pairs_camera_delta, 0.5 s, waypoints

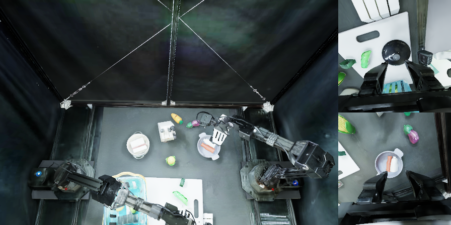R 226 119 1164, -22 37 90, 41 -81 43, 54. L 45 501 1029, -5 44 90, -25 86 -44, 46. Camera 1210, 4 -45 -89

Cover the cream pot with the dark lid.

R: position x=+0 y=+0 z=+0 rotation rx=+0.1 ry=+0.0 rz=-0.1 grip=+1 | L: position x=-1 y=+16 z=+28 rotation rx=+0.8 ry=+0.3 rz=+0.6 grip=+1
